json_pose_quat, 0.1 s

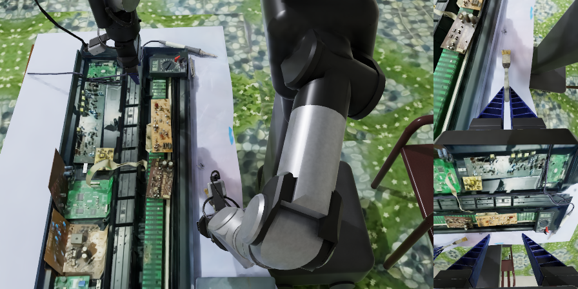R 395 -165 244, 0 -1 -100, -1 -100 1, 72. L 185 224 76, 10 -58 -81, -99 -17 0, 12. Camera 219 749 1183, -3 -57 -82, -100 6 0
{"right": {"position": [0.395, -0.165, 0.244], "rotation": [0.003, 1.000, -0.003, 0.000], "gripper": 0.072}, "left": {"position": [0.185, 0.224, 0.076], "rotation": [0.199, 0.726, -0.614, 0.237], "gripper": 0.012}}

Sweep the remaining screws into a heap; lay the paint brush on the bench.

{"right": {"rotation": [0.004, 1.000, -0.003, 0.001]}, "left": {"position": [0.184, 0.228, 0.063], "rotation": [0.196, 0.729, -0.612, 0.236], "gripper": 0.000}}
